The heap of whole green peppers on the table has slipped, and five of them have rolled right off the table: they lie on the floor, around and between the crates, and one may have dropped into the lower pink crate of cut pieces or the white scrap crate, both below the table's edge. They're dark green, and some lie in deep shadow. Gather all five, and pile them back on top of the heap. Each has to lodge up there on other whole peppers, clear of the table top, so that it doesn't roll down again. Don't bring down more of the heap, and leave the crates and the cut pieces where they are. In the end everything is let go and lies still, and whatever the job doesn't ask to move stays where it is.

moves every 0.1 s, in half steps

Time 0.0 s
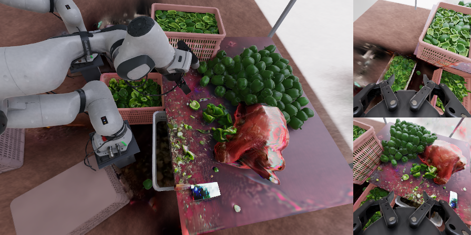C561 R518644372543587522547499412089e378597312 L416645568542588523546501411089e293597479

R497518525502494505500
R495536549506488513500
R493544564509486516500
R494552574510484519500
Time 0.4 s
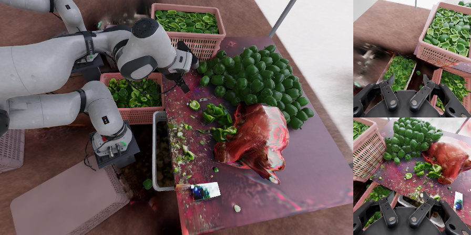C561 R516649378538589525551503414089e382594311 L416645568542588523546501411089e293597479

R497554578510482519500
R496558580512480519500
R494558581512480519500
R492560580512480519500
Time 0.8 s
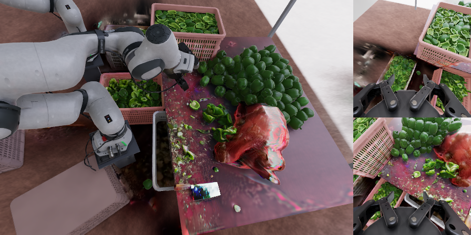C561 R514658389526591533557513419089e393587309 L416645568542588523546501411089e293597479

R490558579511480517500
R488558579511480517500
R486558578511480517500
R485558575512482515500
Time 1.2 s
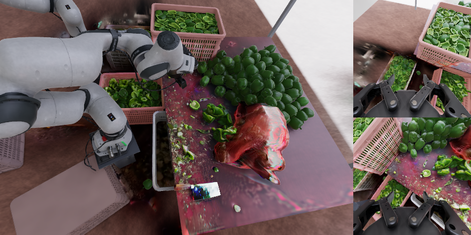C561 R510667401514591539562522425089e405581309 L416645568542588523546501411089e293597479

R481558574512482515500
R479558573510482514500
R475560572510482514500
R472560571508484514500
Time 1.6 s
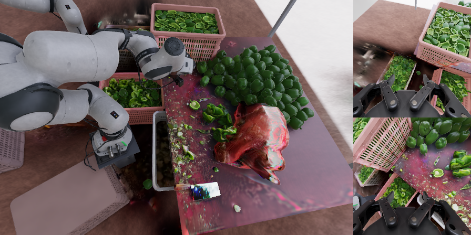C561 R506675410504590543566530431089e416577311 L416645568542588523546501411089e293597479

R471558568508484512500
R469558567507484511500
R466556564507484511500
R462556563505484508500
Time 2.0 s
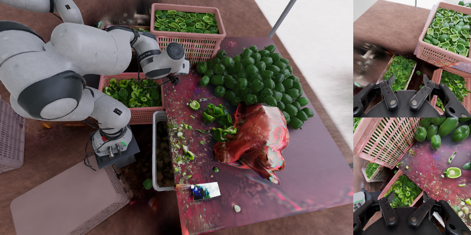C561 R499684420494589546568537437089e427573316 L416645568542588523546501411089e293597479

R461556560504486508500
R457554559502486505500
R454554555502486505500
R453554553500488504500
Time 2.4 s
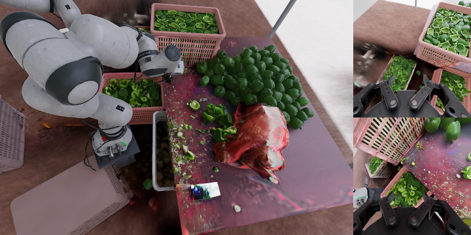C561 R490692429486588546570541442089e435571323 L416645568542588523546501411089e293597479

R450552550499488502500
R448550547498488499500
R447550546498488499500
R442548540499490497500
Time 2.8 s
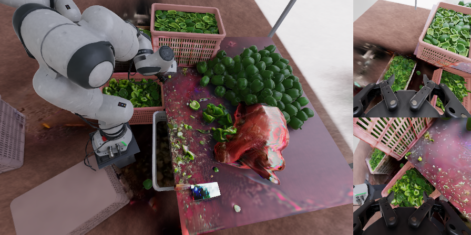C561 R480700435481588544573542446089e440570332 L416645568542588523546501411089e293597479

R440548535497490497500
R439548531496492494500
R435546525494492493500
R430544521495492492500
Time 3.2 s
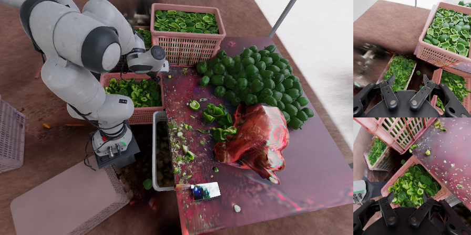C561 R467708440480589541575541448089e441569342 L416645568542588523546501411089e293597479

R427544518493492489500
R424542510494492487500
R422542503492492486500
R422542499492494486500
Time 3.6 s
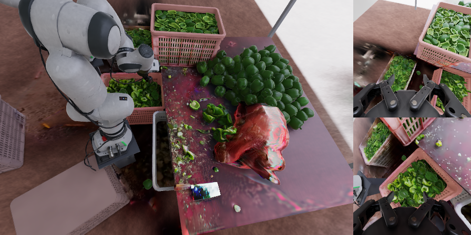C561 R454714442482591536579536450089e439569350 L416645568542588523546501411089e293597479

R422540492491496484500
R421538488491496484500
R421536483491498484500
R421534477492500482500
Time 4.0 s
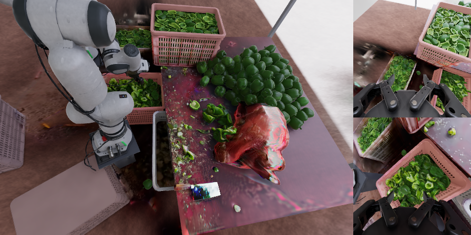C561 R440720441487594531583528451089e433570357 L416645568542588523546501411089e293597479

R423532472494502483500
R423530467494502481500
R425530461494504481500
R429528457494504481500
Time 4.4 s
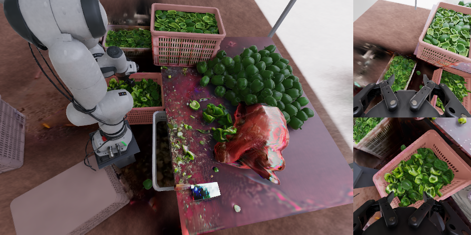C561 R427725436494596528585519451089e426571361 L416645568542588523546501411089e293597479

R430528453496504482500
R434528448496502482500
R438526443498502482500
R441526442498502482500
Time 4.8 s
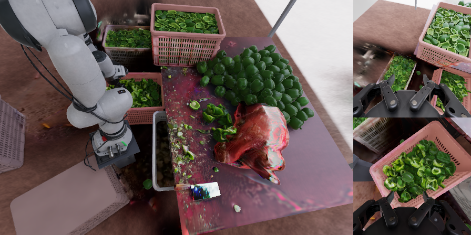C561 R416729428501597525587511452089e418573364 L416645568542588523546501411089e293597479

R445526437498502482500
R445526435498502482500
R446526437498500482500
R446530439497498484500
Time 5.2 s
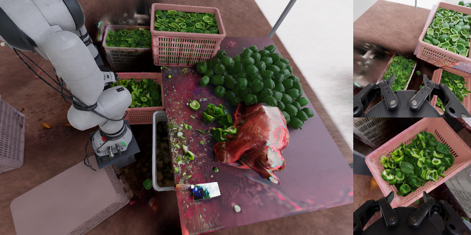C561 R406733416508597523587504452089e409575366 L416645568542588523546501411089e293597479

R449532441497496484500
R453534438497496484500
R456536435499500485500
R457538433499500485500
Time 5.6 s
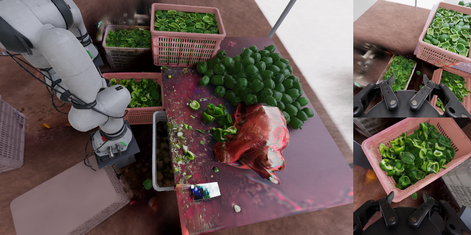C561 R399738406514597521589497455089e400580367 L416645568542588523546501411089e293597479

R457540433499500487500
R459546433499500487500
R462552437499502487500
R465556438499502485500
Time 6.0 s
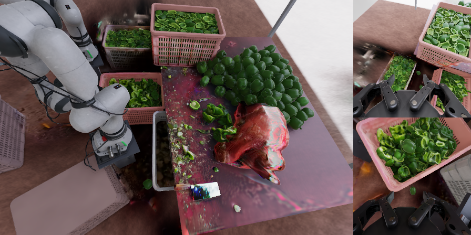C561 R393744396517597520590492457089e391585368 L416645568542588523546501411089e293597479

R469566439499502485500
R472572443499502485500e400580488
R475578448501502485500e399584478
R479582458503502486500
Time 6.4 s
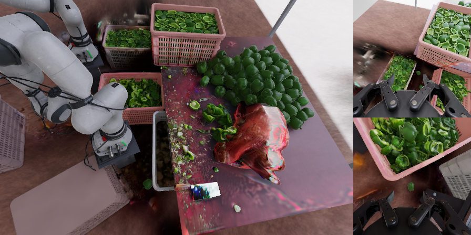C561 R388755385524596517590485459089e377596367 L416645568542588523546501411089e293597479

R481590465505502487500
R487592472505504487500
R494598483507502488500e415610458
R496602492509502488500e420614451
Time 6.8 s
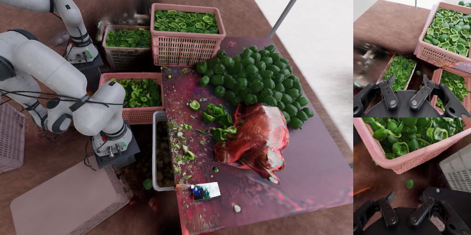C561 R386767378529594518589480459089e365609362 L416645568542588523546501411089e293597479

R498604495510500489500
R500604494508500490500
R501600496507502492500
R502590501507502494500e460600464
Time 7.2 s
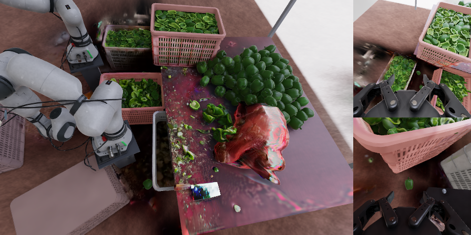C561 R387781376534592521588476459089e356624356 L416645568542588523546501411089e293597479

R502576507506502496500e471586470
R498556510505502498500
R497544508
R496536505504504500500
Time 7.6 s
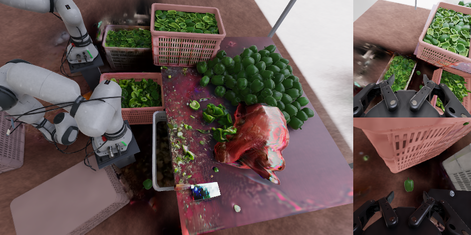C561 R388789376536590523588475459089e353634353 L416645568542588523546501411089e293597479

R496530505
R497528503e492530480
R500524504e493528478
R500524504503502499500
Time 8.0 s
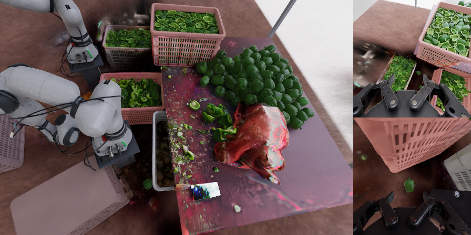C561 R388793376537590523588475459089e352638351 L416645568542588523546501411089e293597479

R499522502
R499520502e495524485
R499512504e497516486
R496506505
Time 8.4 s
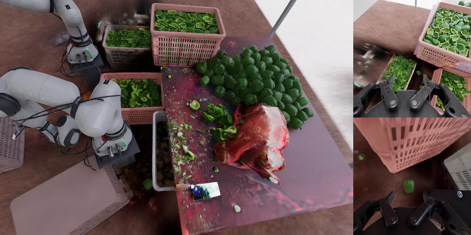C561 R389795376538590524587475458089e351641350 L416645568542588523546501411089e293597479

R492504504
R493502502
R495502502
R497502503
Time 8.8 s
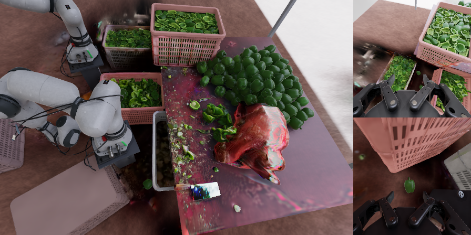C561 R388796376537590524587475458089e351641349 L416645568542588523546501411089e293597479

hold
hold
hold
hold
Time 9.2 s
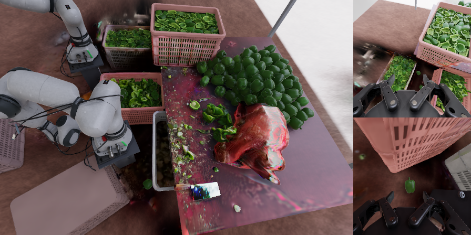C561 R388796377537590524587475458089e351642349 L416645568542588523546501411089e293597479

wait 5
R510528502503500499500
R516556504503498497500
R519568507504498495500e494578487
R526586510506496496500
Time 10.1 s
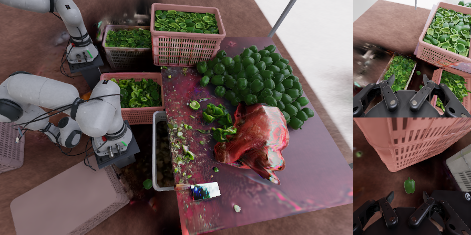C561 R390801376538589524588474459089e351647347 L416645568542588523546501411089e293597479

R529596513506496496500
R530592517506496496500e505604487
R528586517508498496500e509598493
R523576517507500498500
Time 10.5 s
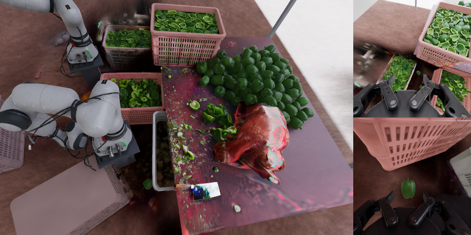C561 R394813377540588525588472461089e351659344 L416645568542588523546501411089e293597479

R519564518507500498500
R511552517506500500500
R506538513
R504532512
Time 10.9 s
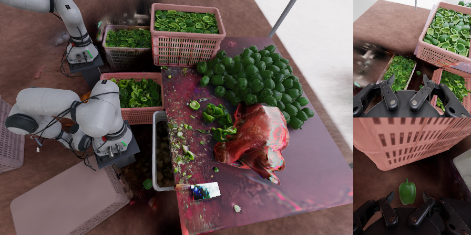C561 R397820379540588526588471461089e352667344 L416645568542588523546501411089e293597479

R503528510
R504528508
R504528506
R507526505
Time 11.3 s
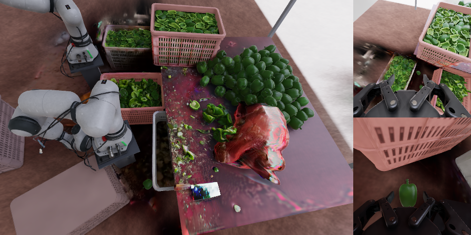C561 R397822380540588527588472461089e353669344 L416645568542588523546501411089e293597479

R507526505
R505522504e505522508
R503516503e505518510
R504512501
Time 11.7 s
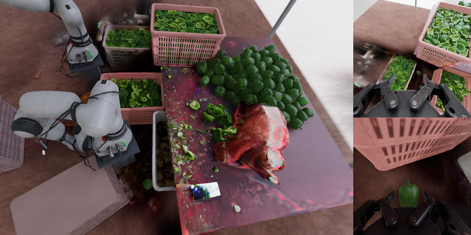C561 R398825381540588527588472462089e353672343 L416645568542588523546501411089e293597479

R504506500
R503504499
R503504499502502501460
R503502497503502499460
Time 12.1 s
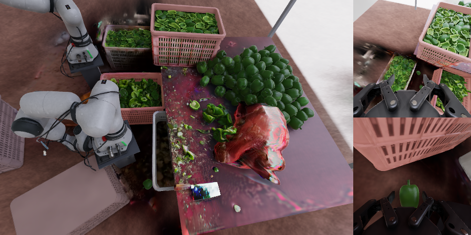C561 R398826381539588528588473462080e353672343 L416645568542588523546501411089e293597479

R506500496503502499460
R505500498503502499460e501502509
R500500500500500500460
R497500501500498500460
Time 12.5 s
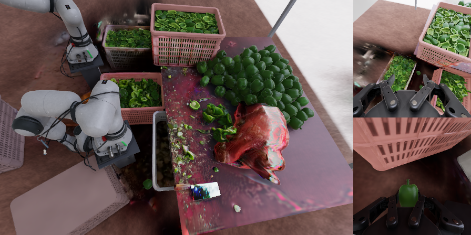C561 R399826381540587528588472460055e354673345 L416645568542588523546501411089e293597479

R497500501500498500460
R497500501500498500460
hold
hold
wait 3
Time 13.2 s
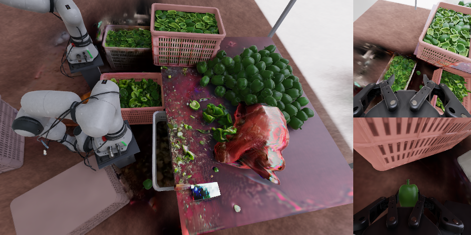C561 R398826381540587528588473461055e354673344 L416645568542588523546501411089e293597479

hold
hold
hold
hold
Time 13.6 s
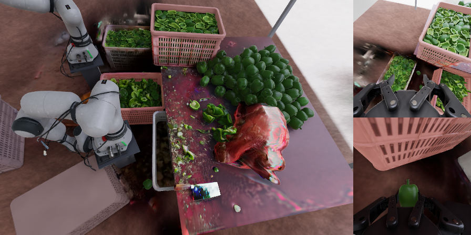C561 R398826381540587529588473461055e354673344 L416645568542588523546501411089e293597479

hold
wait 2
R486474497499502502490
R472446494
R455408490500502504490
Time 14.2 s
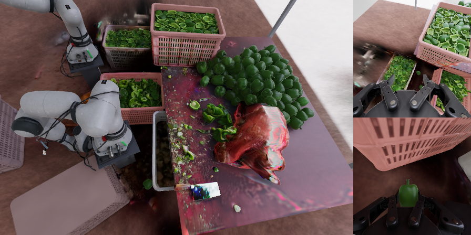C561 R397824381539587529588473461055e353671344 L416645568542588523546501411089e293597479

R444374485500502506490
R444346485500502506490
R452328486500502506490e488322526
R471362485e495360524
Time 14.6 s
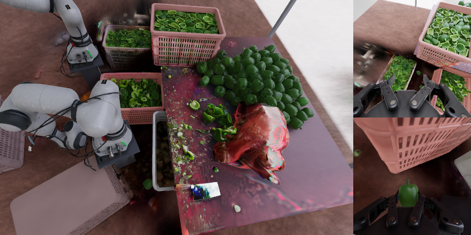C561 R388809381536589529589477460055e351655344 L416645568542588523546501411089e293597479

R488360487
R498356493499504502490
R508342501e524342522
R513330505500504504490e537326520
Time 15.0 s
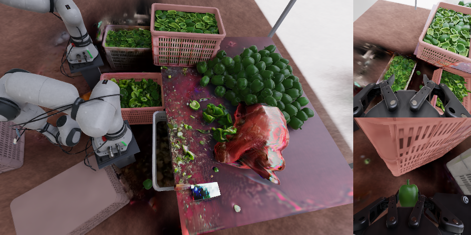C561 R387795381536589528588478458055e351641347 L416645568542588523546501411089e293597479

R518324509502502507490
R527322514502502507490
R541326517504504508490e576320513
R550330521504506508490
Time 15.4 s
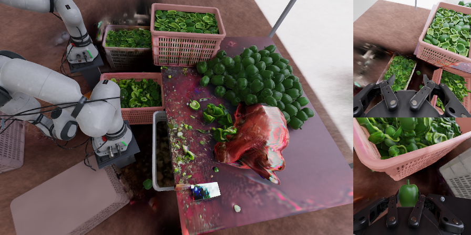C561 R391772383535589529588480457055e357618348 L416645568542588523546501411089e293597479

R564340530506508507490
R571346539509510505490
R578360554511510504490
R582370567511510504490e597386515
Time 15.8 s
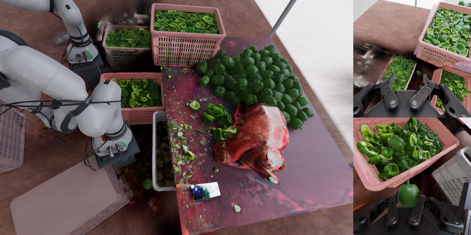C561 R402754389536588530585482451055e367602351 L416645568542588523546501411089e293597479

R577390573512510502490e584406514
R570408569510508502490
R559426560508508503490
R554438556506506502490
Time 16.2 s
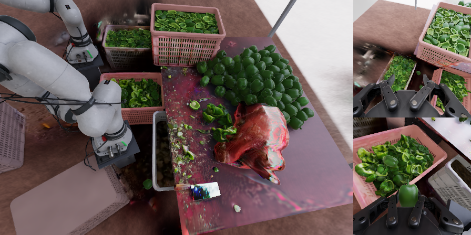C561 R412744398539586532582483445055e374594353 L416645568542588523546501411089e293597479

R548446554504504501490
R543452550504504501490
R536456546504502501490e540468508
R526462539e531472497
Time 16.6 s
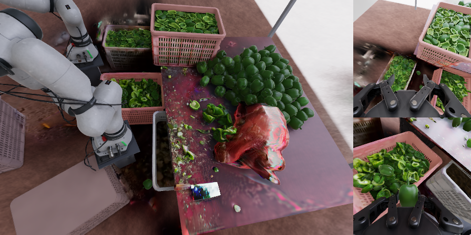C561 R421738405542585531579483441055e378591357 L416645568542588523546501411089e293597479

R518468532504498501490
R509472521
R507476515504498501490
R507476515
